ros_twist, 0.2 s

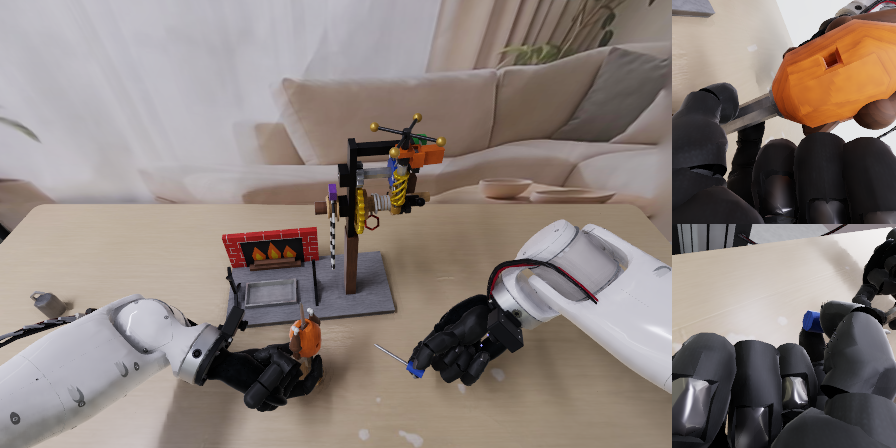R 365 -118 117, -27 96 1, 13 2 99, 9, tips -2 -141 197, 13 -155 195, -4 -123 119, -5 -129 104, 21 -117 97. L 399 32 68, 58 -65 -49, -72 -69 7, 9, tips -7 148 199, 9 157 185, -4 127 108, 4 136 94, 15 128 80. Camera 161 -10 622, 70 1 -72, 0 -100 -1

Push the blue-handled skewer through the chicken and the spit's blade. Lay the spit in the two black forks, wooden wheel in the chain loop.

right_twist: {linear: {x: -0.100, y: 0.162, z: 0.046}, angular: {x: 0.65, y: 0.94, z: -0.06}}
right_gripper: {position: 0.000}
right_thumb: {thumb_x: 0.000, thumb_y: 0.000, thumb_z: 0.000}
right_index: {index_x: 0.000, index_y: 0.000, index_z: 0.000}
right_middle: {middle_x: 0.000, middle_y: 0.000, middle_z: 0.000}
right_ring: {ring_x: 0.000, ring_y: 0.000, ring_z: 0.000}
right_little: {little_x: 0.000, little_y: 0.000, little_z: 0.000}
left_twist: {linear: {x: 0.000, y: 0.000, z: 0.000}, angular: {x: 0.00, y: 0.00, z: 0.00}}
left_gripper: {position: 0.000}
left_thumb: {thumb_x: 0.000, thumb_y: 0.000, thumb_z: 0.000}
left_index: {index_x: 0.000, index_y: 0.000, index_z: 0.000}
left_middle: {middle_x: 0.000, middle_y: 0.000, middle_z: 0.000}
left_ring: {ring_x: 0.000, ring_y: 0.000, ring_z: 0.000}
left_little: {little_x: 0.000, little_y: 0.000, little_z: 0.000}
